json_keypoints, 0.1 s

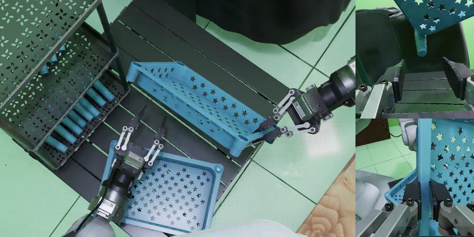R 266 -155 333, -24 86 -44, 96 28 3, 12. L 381 25 184, 81 -58 -5, -58 -80 -13, 44. Camera 102 25 1334, 22 -4 -97, -19 -98 0
{"right": {"points": [294.0, -258.4, 386.7, 250.2, -159.2, 332.9, 281.1, -150.2, 333.9]}, "left": {"points": [283.6, 94.3, 190.2, 362.5, -1.1, 180.0, 399.7, 50.2, 188.3]}}

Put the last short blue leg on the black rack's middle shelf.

{"right": {"points": [294.0, -258.3, 386.8, 256.0, -157.3, 333.2, 275.2, -151.8, 333.8]}, "left": {"points": [301.4, 81.3, 189.7, 380.0, -14.6, 179.6, 417.9, 37.8, 188.0]}}
